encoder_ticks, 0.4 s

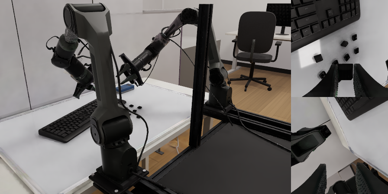R joints 14 110 -59 84 65 -20, 318 -26 171, -1 93 -37, -41 -34 -85, 30. L joints -12 98 -59 -58 48 22, 337 94 157, 15 -69 -71, 1 -71 70, 15. Camera -427 667 480, 61 -70 -36, -75 -66 0
2202,3302,1373,2998,2784,1819,30,1913,3163,1379,1387,2596,2302,15

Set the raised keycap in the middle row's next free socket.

2276,3200,1461,2977,2578,1681,31,1861,3234,1262,1682,2553,1985,7
